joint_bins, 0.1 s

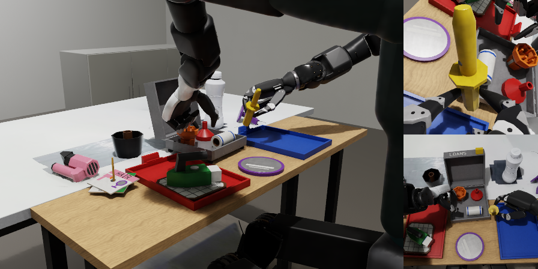R joints -65 -50 88 1 21 -6 -9, 449 -70 97, -2 75 -66, 88 32 34, 19, tips 20 73 204, 16 114 201, 3 69 135, -20 76 137, -43 84 138. L joints -100 36 -125 -2 -80 16 23, 479 75 88, -13 -63 -77, 97 10 -24, 45, tips 6 82 186, 9 147 182, 20 97 133, 42 104 129, 65 111 125. Camera -164 746 349, 67 -68 -29, -72 -70 0

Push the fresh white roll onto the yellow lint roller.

134 128 125 127 135 127 122 0 128 128 128 128 128 128 128 128 128 128 128 128 128 128 128 119 113 118 137 121 131 120 146 128 128 128 128 128 128 128 128 128 128 128 128 128 128 128
